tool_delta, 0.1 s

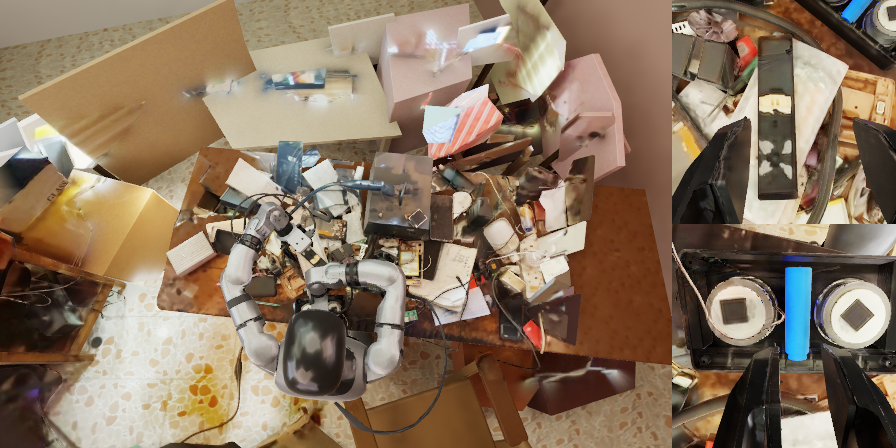R -36 1037 85, 3 96 -27, -99 0 -11, 23. L -88 975 230, 43 80 -42, -69 -1 -73, 58. Camera 1096, 1 95 31, 100 -1 0

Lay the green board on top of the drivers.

R500501498500500500499 L500500500500500500499
